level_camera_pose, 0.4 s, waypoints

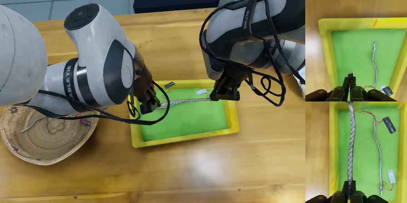R 124 711 445, -31 95 -6, -9 4 100, 7. L -33 708 428, 31 95 7, -11 -3 99, 7. Camera 848, -5 85 52, 100 6 0
R531678361469595494491504600007 L492677357531595507489497599007

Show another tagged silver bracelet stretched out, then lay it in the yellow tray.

R530701362468595497490500599000 L493701358532595503490500599000
